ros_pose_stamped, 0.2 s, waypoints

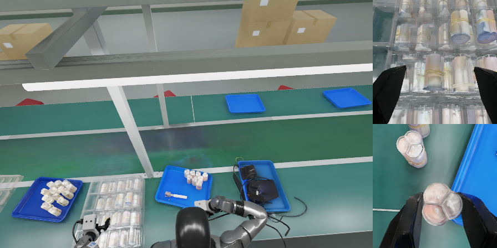R 183 -52 105, -3 50 -87, 100 7 0, 33. L 161 456 178, 76 1 -64, 2 -100 2, 70. Camera -73 20 1116, 67 -2 -74, -6 -100 -3
right_pose: {position: {x: 0.1832, y: -0.0522, z: 0.1050}, orientation: {x: -0.660, y: -0.706, z: -0.178, w: 0.187}}
right_gripper: {position: 0.0333}
left_pose: {position: {x: 0.1611, y: 0.4556, z: 0.1778}, orientation: {x: 0.907, y: 0.014, z: 0.422, w: 0.003}}
left_gripper: {position: 0.0702}

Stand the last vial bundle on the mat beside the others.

right_pose: {position: {x: 0.1445, y: -0.0412, z: 0.0812}, orientation: {x: -0.571, y: -0.779, z: -0.150, w: 0.210}}
right_gripper: {position: 0.0199}
left_pose: {position: {x: 0.1612, y: 0.4555, z: 0.1778}, orientation: {x: 0.907, y: 0.014, z: 0.422, w: 0.003}}
left_gripper: {position: 0.0704}
